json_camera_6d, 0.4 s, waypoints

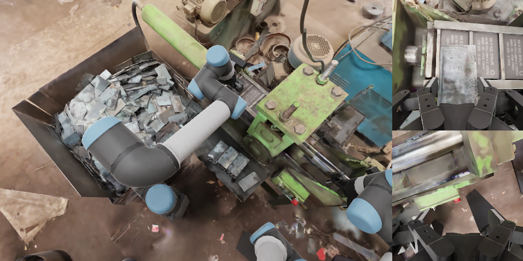R 540 243 814, -1 38 92, 37 86 -35, 85. L 177 -212 1004, 36 18 91, 68 61 -39, 59. Camera 1153, -1 -36 -93
{"right": {"position": [0.540, 0.243, 0.814], "rotation": [0.928, -0.342, 0.149, 0.373, 0.857, -0.354], "gripper": 0.085}, "left": {"position": [0.177, -0.212, 1.004], "rotation": [0.634, -0.768, -0.096, 0.684, 0.614, -0.393], "gripper": 0.059}}

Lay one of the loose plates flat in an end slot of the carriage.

{"right": {"position": [0.540, 0.243, 0.814], "rotation": [0.928, -0.342, 0.150, 0.373, 0.857, -0.354], "gripper": 0.085}, "left": {"position": [0.207, -0.227, 1.031], "rotation": [0.622, -0.777, -0.097, 0.692, 0.604, -0.395], "gripper": 0.049}}
